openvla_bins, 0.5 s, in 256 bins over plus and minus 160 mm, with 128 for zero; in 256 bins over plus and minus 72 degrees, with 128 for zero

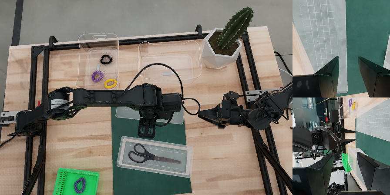R 194 62 813, -97 -5 25, 22 32 92, 38. L 11 74 899, 4 30 95, -10 95 -30, 28. Camera 966, -1 -29 -96

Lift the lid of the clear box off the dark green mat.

128 128 128 128 128 128 121 128 142 172 128 128 128 81
